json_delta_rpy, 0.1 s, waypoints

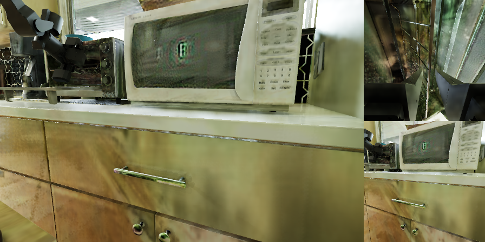R 456 190 146, 84 33 -43, -43 -6 -90, 22. Camera -45 -595 57, 86 49 -16, 49 -87 0

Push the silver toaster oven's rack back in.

{"arm": {"position": {"x": -1.4, "y": -1.0, "z": 3.5}, "rotation": {"roll": 0.3, "pitch": -1.4, "yaw": -0.2}, "grip": 0.26}}
